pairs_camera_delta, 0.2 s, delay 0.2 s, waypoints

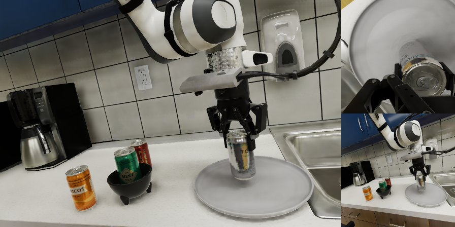R 161 74 486, 18 97 14, -66 2 75, 58. Camera 293, -19 -97 -17

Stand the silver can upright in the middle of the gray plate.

position x=+12 y=+14 z=+6 rotation rx=+1.9 ry=-1.9 rz=-0.7 grip=-41
